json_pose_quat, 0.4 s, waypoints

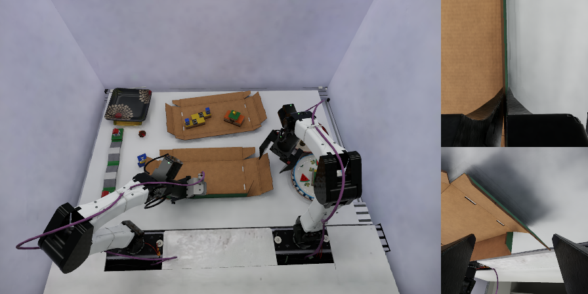R 276 -217 98, 1 16 -99, -60 -79 -13, 92. L 167 108 46, 7 -63 -77, -100 -1 -9, 2. Camera -158 4 953, 51 -2 -86, -3 -100 1
{"right": {"position": [0.276, -0.217, 0.098], "rotation": [0.077, -0.945, 0.318, 0.021], "gripper": 0.092}, "left": {"position": [0.167, 0.108, 0.046], "rotation": [0.205, 0.657, -0.674, 0.268], "gripper": 0.002}}

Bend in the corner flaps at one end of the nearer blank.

{"right": {"position": [0.272, -0.214, 0.040], "rotation": [0.078, -0.952, 0.294, 0.032]}, "left": {"position": [0.166, 0.109, 0.044], "rotation": [0.203, 0.657, -0.676, 0.265], "gripper": 0.000}}
